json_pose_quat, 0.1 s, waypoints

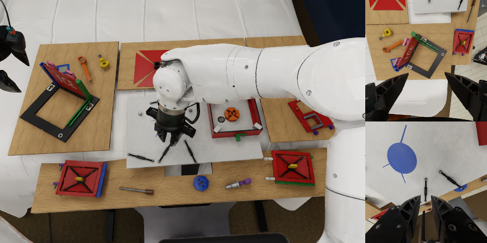R 340 70 91, -22 15 -96, -53 -85 -1, 23. L 478 447 249, 0 0 -100, -100 -2 0, 83. Camera 89 34 735, 44 -2 -90, -4 -100 0
{"right": {"position": [0.340, 0.070, 0.091], "rotation": [0.042, -0.952, 0.274, 0.127], "gripper": 0.023}, "left": {"position": [0.478, 0.447, 0.249], "rotation": [0.000, 0.714, -0.700, -0.001], "gripper": 0.083}}

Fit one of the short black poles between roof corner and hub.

{"right": {"position": [0.337, 0.073, 0.071], "rotation": [0.043, -0.952, 0.277, 0.127], "gripper": 0.022}, "left": {"rotation": [0.001, 0.717, -0.697, 0.005]}}
